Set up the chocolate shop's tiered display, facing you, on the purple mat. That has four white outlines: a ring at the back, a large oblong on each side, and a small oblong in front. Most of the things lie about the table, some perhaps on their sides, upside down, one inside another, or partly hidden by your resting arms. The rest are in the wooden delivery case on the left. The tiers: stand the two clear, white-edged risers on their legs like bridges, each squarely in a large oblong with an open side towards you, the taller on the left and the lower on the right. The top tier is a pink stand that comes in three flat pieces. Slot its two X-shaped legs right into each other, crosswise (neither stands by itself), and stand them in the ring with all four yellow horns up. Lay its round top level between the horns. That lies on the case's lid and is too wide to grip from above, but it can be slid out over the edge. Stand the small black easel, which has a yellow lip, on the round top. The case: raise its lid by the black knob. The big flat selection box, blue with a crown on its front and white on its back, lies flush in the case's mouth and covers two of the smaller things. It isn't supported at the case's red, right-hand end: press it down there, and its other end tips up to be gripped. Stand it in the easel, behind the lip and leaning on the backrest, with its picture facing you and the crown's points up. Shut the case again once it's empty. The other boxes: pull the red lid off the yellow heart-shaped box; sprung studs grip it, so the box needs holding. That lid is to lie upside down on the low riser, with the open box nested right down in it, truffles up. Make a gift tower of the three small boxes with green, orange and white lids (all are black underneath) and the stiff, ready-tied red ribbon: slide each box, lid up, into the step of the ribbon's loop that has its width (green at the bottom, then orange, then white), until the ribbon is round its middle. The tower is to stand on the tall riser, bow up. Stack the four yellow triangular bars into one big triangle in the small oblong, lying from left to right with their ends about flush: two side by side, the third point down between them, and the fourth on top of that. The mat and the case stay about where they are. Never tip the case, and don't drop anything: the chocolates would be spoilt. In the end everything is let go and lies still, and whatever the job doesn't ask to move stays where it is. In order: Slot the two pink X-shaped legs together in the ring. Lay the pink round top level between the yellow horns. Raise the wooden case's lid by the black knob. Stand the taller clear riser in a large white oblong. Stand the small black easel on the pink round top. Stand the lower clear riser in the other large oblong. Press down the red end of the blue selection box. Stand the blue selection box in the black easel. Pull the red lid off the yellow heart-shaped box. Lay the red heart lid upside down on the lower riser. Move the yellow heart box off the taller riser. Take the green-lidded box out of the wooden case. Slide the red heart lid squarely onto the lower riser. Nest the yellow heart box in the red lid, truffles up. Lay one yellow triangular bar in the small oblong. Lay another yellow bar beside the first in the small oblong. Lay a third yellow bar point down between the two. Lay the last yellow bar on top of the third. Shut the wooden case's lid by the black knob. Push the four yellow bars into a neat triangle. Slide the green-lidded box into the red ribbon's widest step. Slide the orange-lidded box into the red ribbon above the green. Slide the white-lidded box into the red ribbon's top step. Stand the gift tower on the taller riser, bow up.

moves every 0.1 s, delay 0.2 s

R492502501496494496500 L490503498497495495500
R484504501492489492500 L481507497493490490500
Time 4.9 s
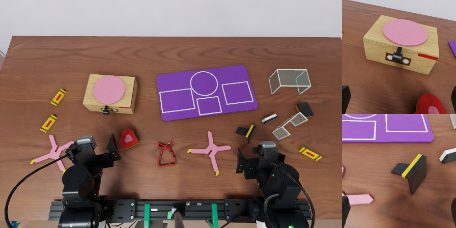C569 R571671284501557582600491505095 L444662291493536593598486512094

R479505502489485489460 L475508495491486485460
R481499504490486487460 L477503496492487483460
R482492507492486486473 L479494497495487483473
R482490508493486487490 L479491499496488483491
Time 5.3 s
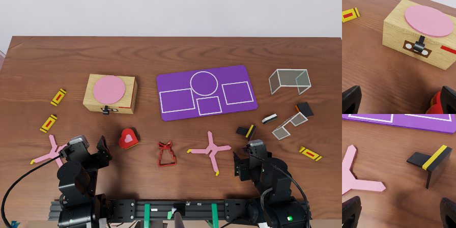C569 R565677282494568573597487521065 L436668289483548586594480529065

R481490509494485487500 L479490500497488483500
R480490510494484487500 L478491501497488484500
R478491510494484487500 L477490503497488485500
R477491511494483488500 L475489504497487485500
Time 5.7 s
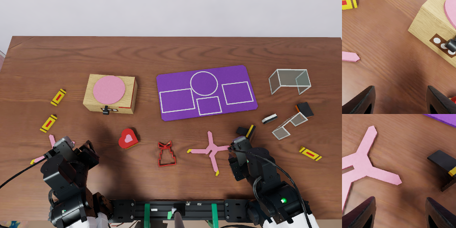C569 R558679282492580560589478541046 L427672286478562575581469549047

R476492511494483489500 L473489504498486486500
R475492512494483489500 L471489504498485487500
R474492511493482489500 L470490503497485487500
R474493511493482489500 L469491503497485487500
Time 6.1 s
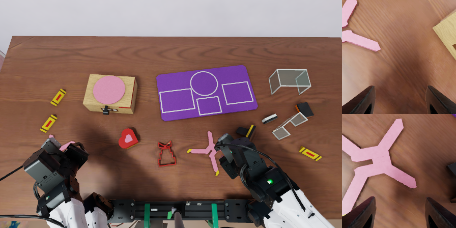C569 R552681282493588546576474560046 L419675284479574563565462566047

R474495509492482489500 L469493502496484487500
R473495509492482489500 L469495502495484486500
R473496509492481489500 L467494502495483487500
R473497509492481490500 L466495502495483488500
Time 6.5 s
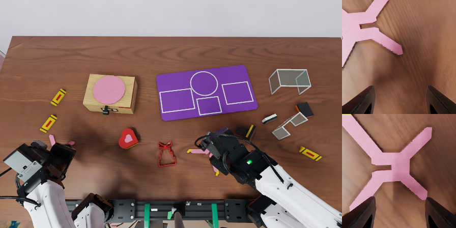C569 R545683282499595532559475577046 L411677283483584551545461580047

R472497509491481490500 L465496500495483488500
R472498509491481490500 L464497499494482488500
R470498508491480491500 L463498499493482488500
R470499508490480491500 L463498499492481489500
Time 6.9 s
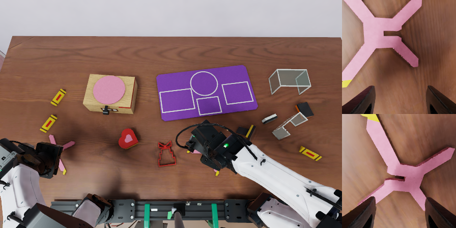C569 R538684283507598518540480589046 L403679282492592539523464590047

R470500507490480491500 L462499498492481489500
R470501507489480491500 L462500497491481489500
R471501506489480491500 L461501496491481489500
R470502506489480491500 L462501496490481490500
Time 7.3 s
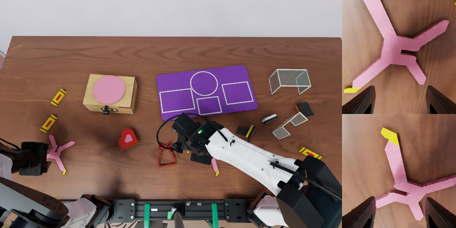C569 R531685284518598507520489597046 L394681281502596528501472596047

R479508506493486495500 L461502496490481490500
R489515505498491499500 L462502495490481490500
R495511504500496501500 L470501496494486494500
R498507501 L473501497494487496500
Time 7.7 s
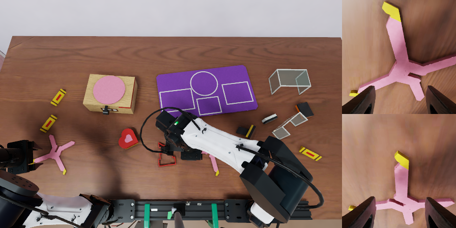C569 R525687285527596499503500600046 L384684280515597517480486597047

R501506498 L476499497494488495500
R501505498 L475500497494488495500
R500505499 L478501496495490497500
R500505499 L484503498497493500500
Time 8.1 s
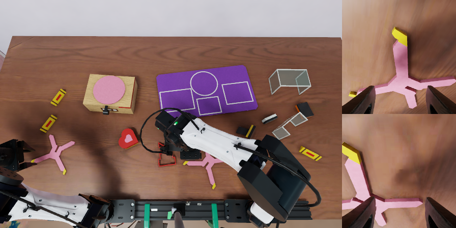C569 R524688286526597500501499600046 L378685279523597512468496595047

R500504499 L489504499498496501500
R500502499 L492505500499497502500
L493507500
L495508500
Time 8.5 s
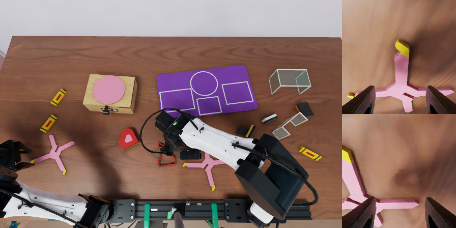C569 R524689286527596500500500600046 L376686279526596510462500593047

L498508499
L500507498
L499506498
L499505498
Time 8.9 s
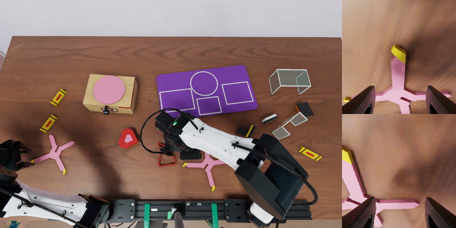C569 R524689286527596500500500600046 L375687279524597511461499592047

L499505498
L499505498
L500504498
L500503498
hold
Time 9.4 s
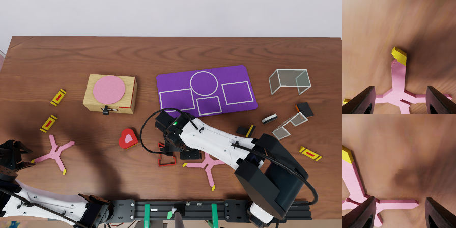C569 R524689286527596500500500600046 L375688279524597511461500592047

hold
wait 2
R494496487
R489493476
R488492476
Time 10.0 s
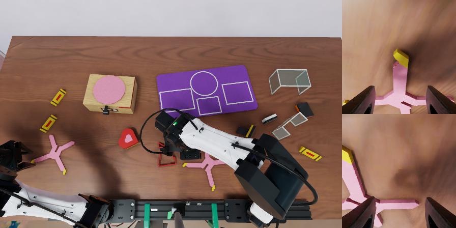C569 R524689285527596500499500600046 L375689279524597510461500592047

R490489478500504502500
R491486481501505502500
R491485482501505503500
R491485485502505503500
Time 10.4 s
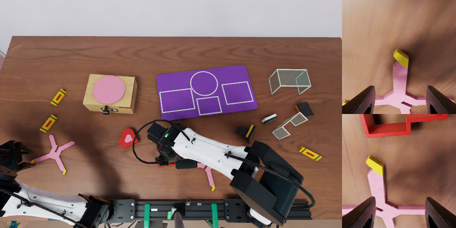C569 R520689278529596500496501600046 L375689279524597510461500592047

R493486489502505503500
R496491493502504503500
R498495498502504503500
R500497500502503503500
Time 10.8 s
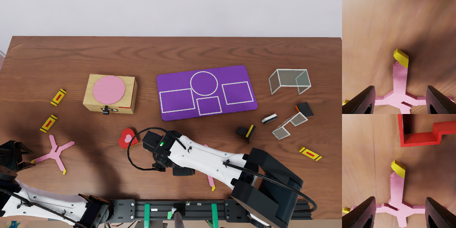C569 R518688273529596499498502600046 L375689279524597510461500592047

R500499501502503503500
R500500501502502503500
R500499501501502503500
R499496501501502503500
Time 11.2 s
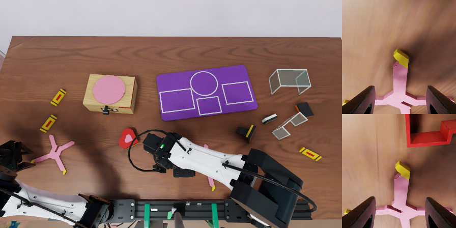C569 R519690272530596499499502600046 L375689279524597510461500592047

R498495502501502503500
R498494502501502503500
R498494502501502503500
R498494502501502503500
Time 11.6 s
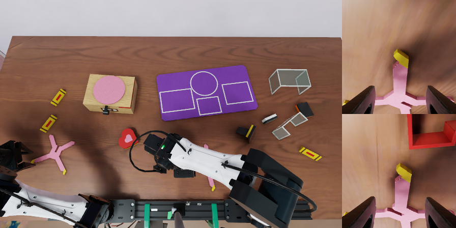C569 R519691271529596499499502600046 L375689279524597510461500592047

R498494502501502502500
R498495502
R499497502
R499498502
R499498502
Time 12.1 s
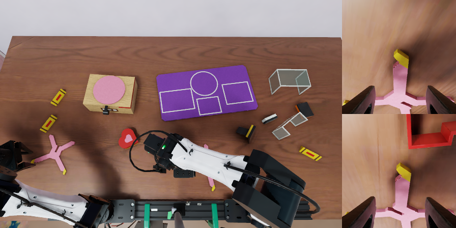C569 R518690271528596499499501600046 L375689279524597510461500592047

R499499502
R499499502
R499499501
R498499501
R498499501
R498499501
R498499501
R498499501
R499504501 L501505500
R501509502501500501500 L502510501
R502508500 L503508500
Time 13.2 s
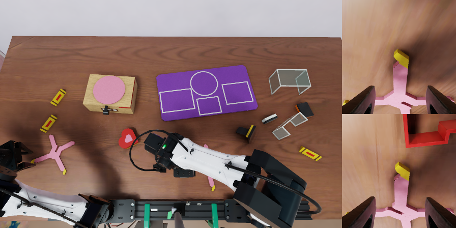C569 R518689272527596499500501600046 L375689279524597510461500592047

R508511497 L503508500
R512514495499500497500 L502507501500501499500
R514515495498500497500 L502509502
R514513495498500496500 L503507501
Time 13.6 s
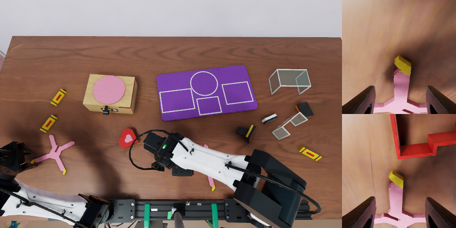C569 R516691273524597501500498600046 L375692278524597510461500592047

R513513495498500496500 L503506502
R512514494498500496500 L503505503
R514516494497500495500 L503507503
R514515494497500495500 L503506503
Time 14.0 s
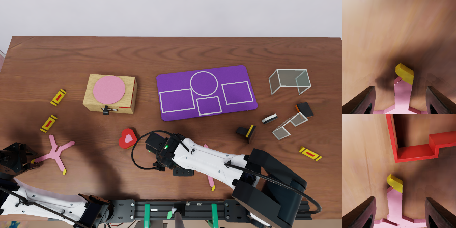C569 R517692273523597502501498600046 L376695278524597510461501592047

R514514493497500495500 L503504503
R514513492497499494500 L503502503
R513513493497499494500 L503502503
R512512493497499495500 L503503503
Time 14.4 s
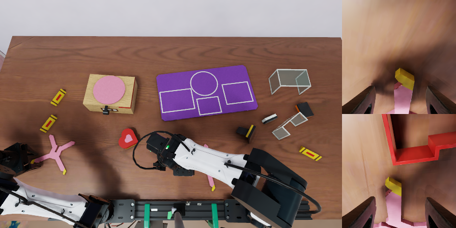C569 R517693274522598502502497600046 L376696278524597510461500592047

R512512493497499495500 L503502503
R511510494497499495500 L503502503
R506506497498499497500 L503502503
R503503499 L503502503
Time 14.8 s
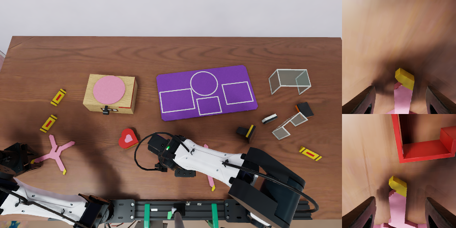C569 R519695272525597500502499600046 L376696278524597510461500592047

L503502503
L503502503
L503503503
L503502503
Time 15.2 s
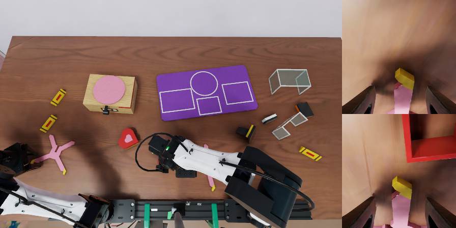C569 R520696272526596499501500600046 L376696278524597510461500592047

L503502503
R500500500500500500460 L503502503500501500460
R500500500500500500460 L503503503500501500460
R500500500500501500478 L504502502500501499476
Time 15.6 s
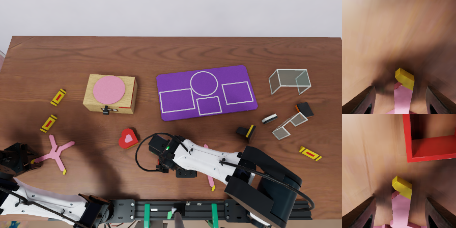C569 R520696272527596499501501600035 L376696278524597510461500592036

R500500500500500500486 L503502502500501499485
R500499500500500500486 L503502502500501499486
R500500500500500500486 L503502502500501499486
R500485500 L503487502
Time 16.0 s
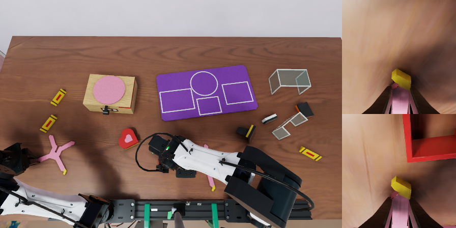C569 R520697272527596499501501600015 L376696278524597510461500592015

R500469500 L503472502
R496471502 L500473503
R486476508505500507490 L491476508503501505490
R486483508505500507490 L488479509504501507490
R489487506503500505490 L489480508503501506490
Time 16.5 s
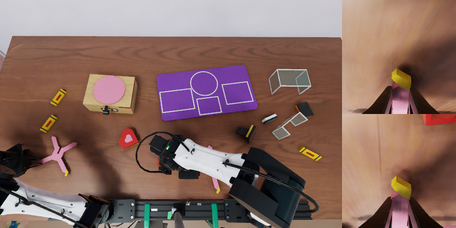C569 R523693270531595497501503600015 L379694277529595507461505592015

R490488506503500505490 L489480508503501506490
R489488506503500505490 L489480509503501506490
R491489505503500504490 L491483507503500506490
R494492503 L495489505502500504490
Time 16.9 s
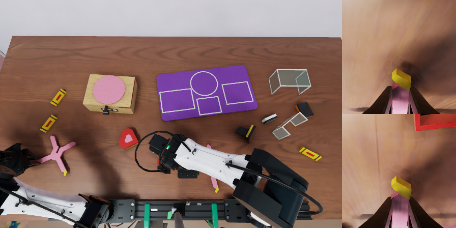C569 R522691271529596498501502600015 L378693277528596508461504592015

R498497501 L499496503
hold
hold
hold
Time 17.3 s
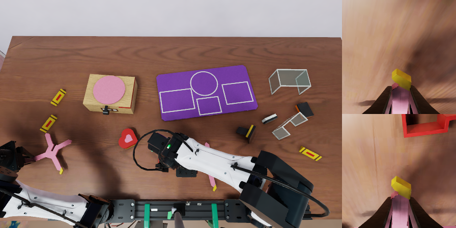C569 R520689272526597500501500600015 L376689278523597510461500592015

hold
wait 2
R503492512499505506490 L497495513501507503490
R506484523498509512490 L493488526502514506490
R505484522499508512490 L494490524502514506490
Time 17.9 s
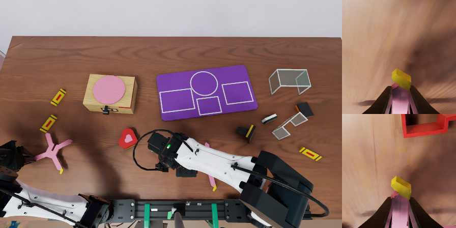C569 R520689272525597499502500600015 L376689279523597510461499592015

R504482524499506514490 L495490525502516507490
R503482525497506515490 L496490525501518507490
R503485522497505513490 L495491521500516506490
R501483523498505515490 L498490524501518507490
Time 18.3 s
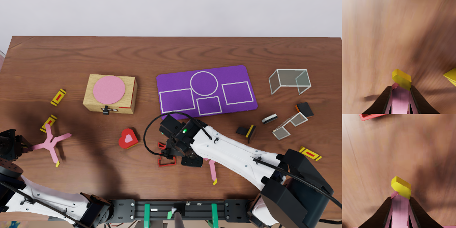C569 R523683280514599497514501599015 L374684289517598511474493596015

R502482523497506516490 L499491525500519507490
R501484521498505514490 L499494521500517506490
R501482522498505515490 L500492524500518507490
R502481523498506517490 L501492525500519507490
